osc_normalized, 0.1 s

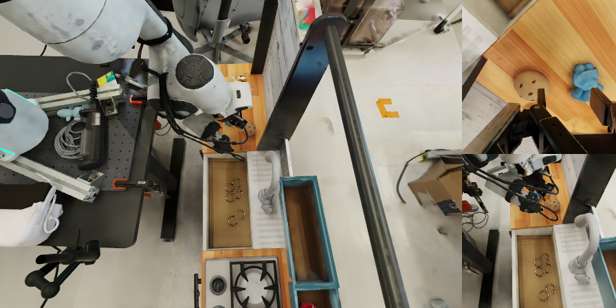R 570 133 197, 20 23 -95, -83 56 -4, 52. Camera 592 -215 849, -3 33 -94, 100 8 0

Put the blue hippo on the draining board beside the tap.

[-0.024, 0.049, -0.010, -0.012, 0.015, 0.022, -0.55]
